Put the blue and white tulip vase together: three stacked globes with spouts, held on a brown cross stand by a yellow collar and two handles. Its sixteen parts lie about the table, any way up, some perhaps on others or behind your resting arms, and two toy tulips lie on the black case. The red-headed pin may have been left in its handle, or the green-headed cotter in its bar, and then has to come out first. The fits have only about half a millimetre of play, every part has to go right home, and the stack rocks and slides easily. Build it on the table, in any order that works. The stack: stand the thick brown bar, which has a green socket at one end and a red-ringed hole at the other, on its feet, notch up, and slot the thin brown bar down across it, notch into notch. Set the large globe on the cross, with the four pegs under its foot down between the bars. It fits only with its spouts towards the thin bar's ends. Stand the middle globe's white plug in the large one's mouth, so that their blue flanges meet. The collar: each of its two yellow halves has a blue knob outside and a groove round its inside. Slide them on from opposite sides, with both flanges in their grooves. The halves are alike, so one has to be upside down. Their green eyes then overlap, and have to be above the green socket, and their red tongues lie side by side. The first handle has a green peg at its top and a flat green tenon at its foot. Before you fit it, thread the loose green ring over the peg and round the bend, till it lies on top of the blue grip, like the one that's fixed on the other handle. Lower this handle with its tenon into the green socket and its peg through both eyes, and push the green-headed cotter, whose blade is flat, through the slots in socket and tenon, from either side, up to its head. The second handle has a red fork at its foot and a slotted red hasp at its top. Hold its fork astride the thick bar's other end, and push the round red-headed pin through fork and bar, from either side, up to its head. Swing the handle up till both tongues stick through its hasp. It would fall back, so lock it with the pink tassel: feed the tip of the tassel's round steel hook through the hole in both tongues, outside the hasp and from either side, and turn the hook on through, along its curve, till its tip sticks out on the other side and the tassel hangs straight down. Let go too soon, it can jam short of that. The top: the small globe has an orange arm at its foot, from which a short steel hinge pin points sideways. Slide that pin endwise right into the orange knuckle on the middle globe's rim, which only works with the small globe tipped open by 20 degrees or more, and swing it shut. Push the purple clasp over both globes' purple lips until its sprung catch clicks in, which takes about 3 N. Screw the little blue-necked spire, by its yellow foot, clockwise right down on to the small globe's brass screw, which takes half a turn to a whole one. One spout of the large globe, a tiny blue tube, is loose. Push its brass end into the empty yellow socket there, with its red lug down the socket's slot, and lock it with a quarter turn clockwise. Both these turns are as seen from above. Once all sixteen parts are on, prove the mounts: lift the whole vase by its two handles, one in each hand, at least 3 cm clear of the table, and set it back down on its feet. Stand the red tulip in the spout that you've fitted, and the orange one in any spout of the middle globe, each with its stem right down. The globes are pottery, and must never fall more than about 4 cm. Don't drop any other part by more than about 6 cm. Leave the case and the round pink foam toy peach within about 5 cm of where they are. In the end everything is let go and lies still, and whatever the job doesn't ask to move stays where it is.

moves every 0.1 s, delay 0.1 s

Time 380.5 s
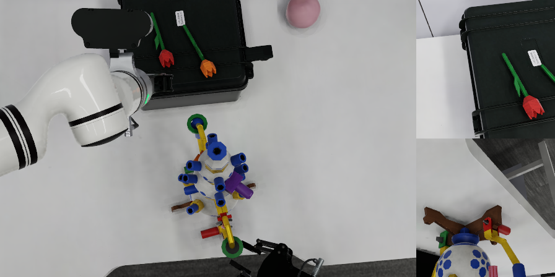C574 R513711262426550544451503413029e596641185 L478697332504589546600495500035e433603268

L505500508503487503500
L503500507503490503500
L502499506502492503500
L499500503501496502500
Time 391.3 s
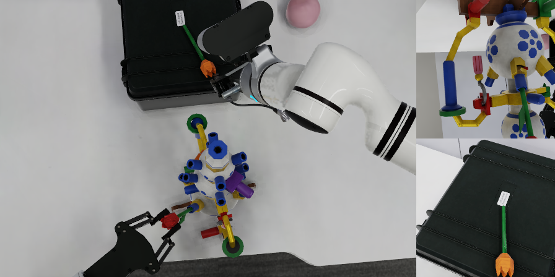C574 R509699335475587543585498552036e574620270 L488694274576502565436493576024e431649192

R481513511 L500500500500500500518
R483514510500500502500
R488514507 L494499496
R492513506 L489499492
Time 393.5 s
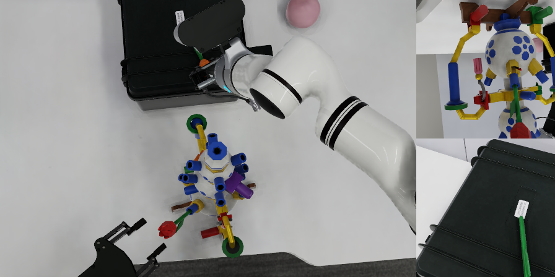C574 R500706340473587542585501552024e561621269 L481695268576503565435494576043e428647189

R522475484494505504490 L500518494493495503500
R533478477491508506490 L502521495492495504500
R538480473489509507490 L504523497492495504500
R540482469488509507490 L510520505494495503500
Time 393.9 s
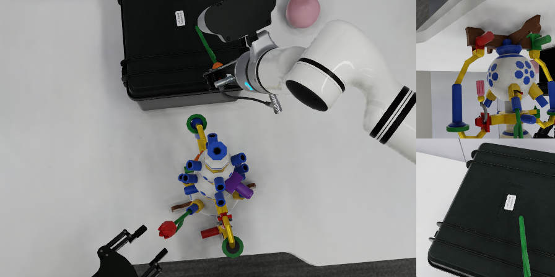C574 R508696333469588535588513545024e575619270 L481702267571513570430498571043e431646184

R538482467488509507490 L517517511495496502500
R533483463488510507490 L522510517498499500485
R529483461487510507490 L522507519499500500485
R522483458487509508490 L521505520500500500490
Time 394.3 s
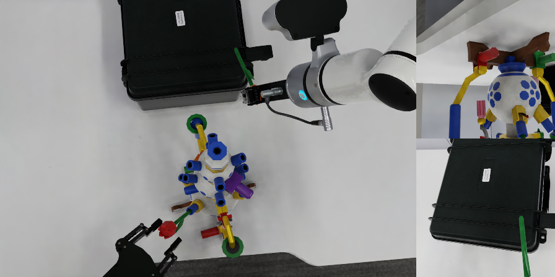C574 R520688319464590524591529529024e592618266 L486708272567519572427500568034e435648185

R518482457487510508490e527506479 L520504517
R513483454487510508490e523508479 L516504514
R510485452486509508490 L513504512e500504512
R507483453486508507490 L510504509e498503511
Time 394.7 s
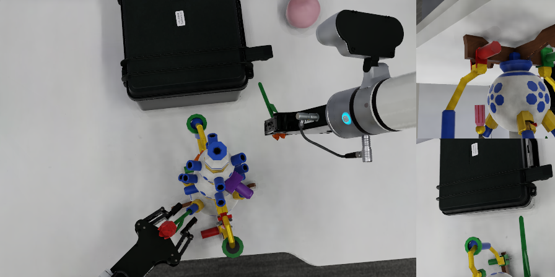C574 R526680302455588512589544508024e603619259 L493709279567518572427500568029e438650190

R506480455486509507490 L509503507
R500474457487508507490 L505502504
R495471461488507506490 L503501502
R485467464490507506490 L501501500500501500471
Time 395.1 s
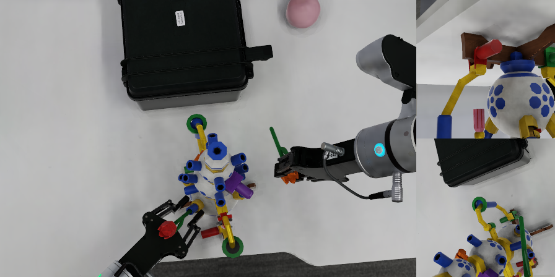C574 R527669284447585501584553487024e609619254 L495710281567518572427500568029e438651192

R479467466491507506490e497500503 L502500500500501500471
R473475465491506507490e493506503 L501500500500500500483
R470484463489506507490 L501500501500500500488
R471495465489505507490 L501500501500500500488e493499502
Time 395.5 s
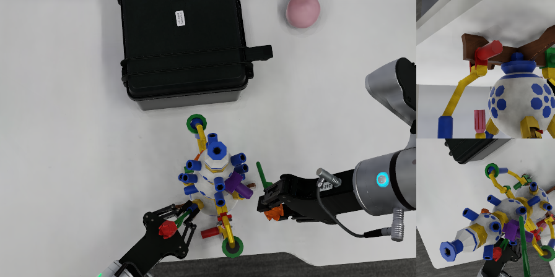C574 R518658271439579496576557468024e609619254 L495710281567518571427500569013e437651193

R474505469491504507490 L501500501500500500488e492499503
R479514481493504505490 L500500500501504502490
R483519491494504504490 L501500500503508504490
R490517502497502503490 L501500500505510505490
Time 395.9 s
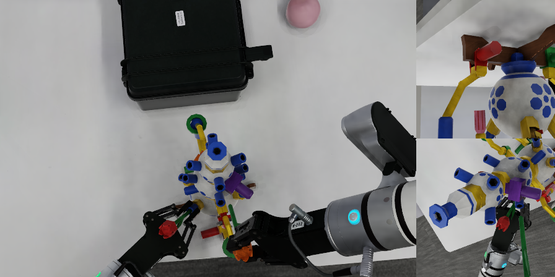C574 R510661260433574490570557457024e607626251 L496710281569519569430498571013e434650195

R495514507 L501500500505510504490
R498508506 L501500500505510504490
R499503501 L501500500505510505490
L501500500505510505490
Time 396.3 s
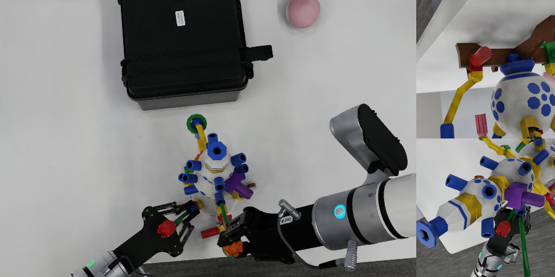C574 R508665262432573490568558455024e605630249 L496710281577519561440489580013e430650202

L501500500505510505490
L501500500503506503490
hold
L501500500500500500516
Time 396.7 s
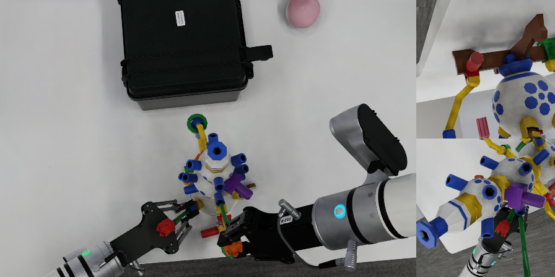C574 R508665262432572490568558455024e605630249 L496711281582521554449482584013e427649207

L501500500500500500516
L501500500500500500513
hold
hold
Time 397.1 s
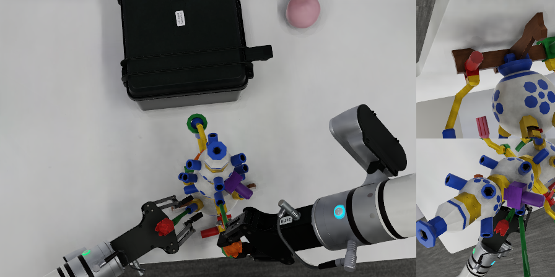C574 R508665262432572489568558455024e605630249 L496710281582521554449481584027e427649207

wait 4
L495499496
L490498493
L483497490
L480495489
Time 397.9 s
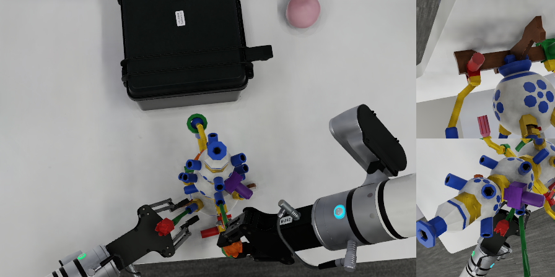C574 R508665262432572489568558455024e605630249 L493710279582521554449481584027e426649205

L477494487
L475494485
L476494486
L477495488
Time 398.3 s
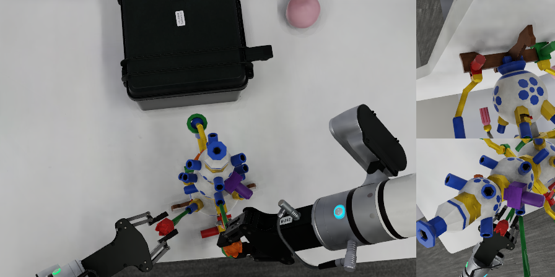C574 R508665262432572489568558455024e605630249 L485708273582521554449482584027e421646201

L480494489
L481496490
L489497495
L496499499
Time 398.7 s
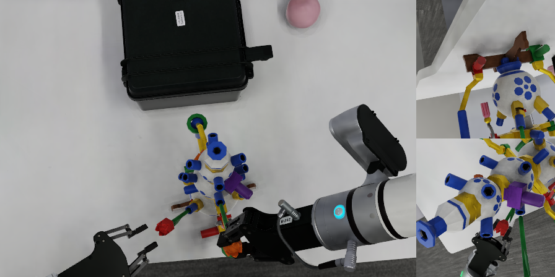C574 R508665262432572489568558455024e605630249 L478706269582521554449482584027e418644198

hold
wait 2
R498499500499503500490
R497499500499505500490
R498501500
